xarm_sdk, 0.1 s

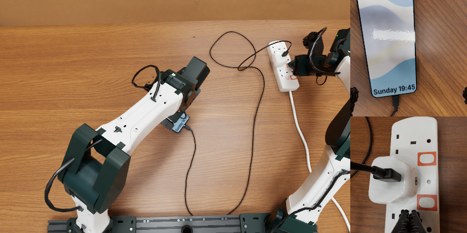R 522 -393 66, 56 24 -79, 12 -97 -21, 0. L 359 26 92, 25 4 -97, 76 -63 17, 98. Camera 66 33 789, 35 0 -94, -2 -100 0
right.set_servo_cartesian([522.1, -393.0, 65.9, -165.1, -35.0, -1.4])
right.set_gripper_position(0)
left.set_servo_cartesian([358.8, 26.1, 91.9, 169.9, -11.0, 52.5])
left.set_gripper_position(846)

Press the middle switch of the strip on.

right.set_servo_cartesian([532.9, -396.0, 57.5, -165.1, -34.5, 1.2])
left.set_servo_cartesian([358.8, 26.3, 91.6, 169.9, -11.0, 52.5])
left.set_gripper_position(850)
